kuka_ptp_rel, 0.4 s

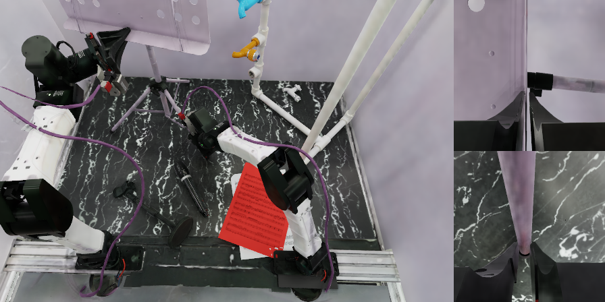R joints 42 124 94 -29 -1 -2, 376 37 36, 37 36 -86, 70 -71 1, 13. L joints 5 93 87 21 64 76, 468 213 455, 51 -85 12, 6 -10 -99, 3. Camera -89 -39 878, 49 -1 -87, 2 -100 3

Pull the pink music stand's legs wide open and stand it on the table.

R: PTP_REL {A1 -0.21, A2 0.01, A3 0.05, A4 -0.04, A5 -0.10, A6 -0.15}
R: GRIP(0.0)
L: PTP_REL {A1 0.06, A2 -0.14, A3 0.17, A4 -0.91, A5 -0.02, A6 0.66}
L: GRIP(0.0)
